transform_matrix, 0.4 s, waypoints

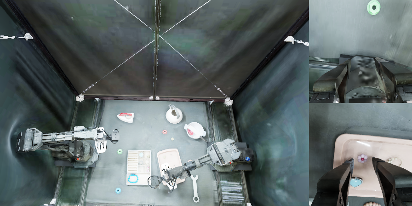R -141 -101 21, 0 1 -100, 93 36 0, 29. L 35 318 131, 0 0 -100, -98 -22 0, 39. Camera -221 12 1251, 44 -1 -90, 2 -100 2
right matrix: -0.363 0.932 0.001 -0.141 0.932 0.363 0.009 -0.101 0.008 0.004 -1.000 0.021; gripper: 0.029
left matrix: 0.222 -0.975 0.001 0.035 -0.975 -0.222 0.003 0.318 -0.002 -0.002 -1.000 0.131; gripper: 0.039

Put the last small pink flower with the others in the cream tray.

right matrix: -0.364 0.931 0.007 -0.139 0.931 0.364 -0.006 -0.104 -0.008 0.005 -1.000 0.015; gripper: 0.030
left matrix: 0.222 -0.975 0.001 0.035 -0.975 -0.222 0.002 0.318 -0.002 -0.002 -1.000 0.131; gripper: 0.040
